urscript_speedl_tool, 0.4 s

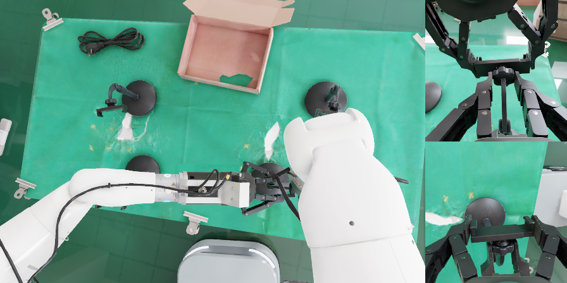R 73 777 -59, 3 98 -19, -4 -19 -98, 75. L 39 765 -56, 93 37 -2, -4 3 -100, 27. Camera 969, -18 98 7, 98 18 0

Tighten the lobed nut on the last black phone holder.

speedl(in_tool([0.001, 0.000, -0.001, 0.00, 0.00, 0.00]), a=5) # right
rq_move(113) # right
speedl(in_tool([-0.001, -0.001, 0.001, 0.12, -0.01, 0.29]), a=5) # left
rq_move(224) # left
